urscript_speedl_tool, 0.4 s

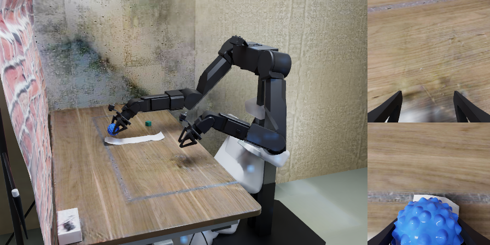R -368 718 1849, -64 71 -28, -40 0 92, 55. L -11 689 1615, -74 67 -8, -11 0 99, 59. Camera 791, 0 34 94, 100 0 0

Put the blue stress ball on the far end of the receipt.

speedl(in_tool([-0.027, 0.008, 0.044, 0.00, 0.01, 0.00]), a=5) # right
rq_move(127) # right
speedl(in_tool([0.000, 0.000, 0.000, 0.00, 0.00, 0.00]), a=5) # left
rq_move(100) # left
